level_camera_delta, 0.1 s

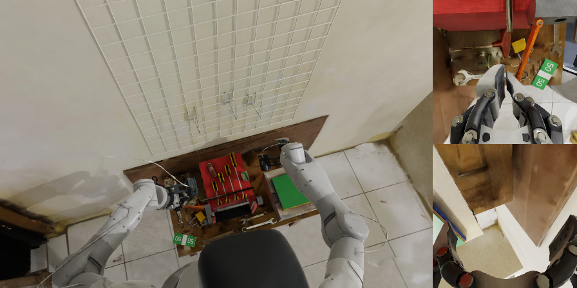R 290 1331 548, 2 90 44, -20 -42 88, 126. L -136 1294 322, 48 87 13, 26 0 -97, 0. Camera 1481, -1 91 41, 100 1 0

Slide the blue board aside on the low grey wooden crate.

R504505503497495496500 L499500495500500500500
